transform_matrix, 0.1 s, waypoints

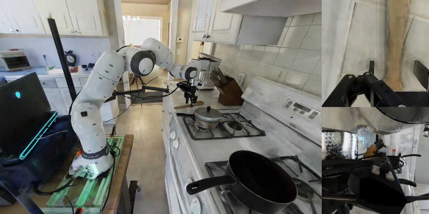R 573 421 14, -1 -1 -100, -38 93 0, 58. Camera 322 -503 496, 2 88 -48, 100 -2 1
matrix: -0.926 -0.377 -0.006 0.573 -0.377 0.926 -0.006 0.421 0.008 -0.003 -1.000 0.014; gripper: 0.058

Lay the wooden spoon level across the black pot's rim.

matrix: -0.928 -0.372 0.002 0.574 -0.372 0.928 -0.001 0.422 -0.001 -0.002 -1.000 0.012; gripper: 0.007
